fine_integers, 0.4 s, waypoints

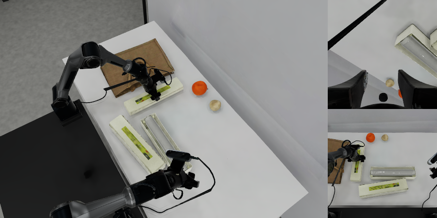R 278 -297 267, 53 10 -84, -57 78 -27, 49. L 428 202 59, 27 1 -96, 0 100 1, 70. Camera 85 -472 1157, 26 44 -86, 86 -52 0
27822,-29668,26749,-8898,24219,-1300,4883,42751,20168,5859,54,28646,100,6999

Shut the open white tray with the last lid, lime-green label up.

28338,-29808,27739,-8761,23936,-1452,4802,42055,14551,10578,4881,28086,-635,2853
